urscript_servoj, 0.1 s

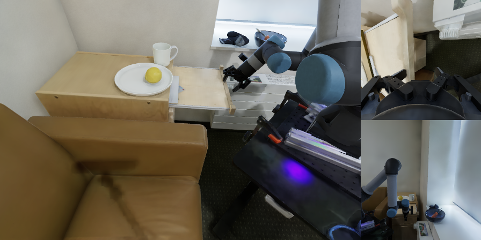R joints -227 -44 133 -178 -57 -2, 472 -111 -25, 38 39 -84, -59 -59 -54, 85. Camera 108 636 503, 47 -51 -72, -69 -72 6
servoj([-3.9582, -0.7609, 2.3278, -3.1134, -0.9949, -0.0371])
rq_move(0)

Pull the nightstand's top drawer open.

servoj([-4.0035, -0.7839, 2.3463, -3.0855, -1.0000, -0.0879])
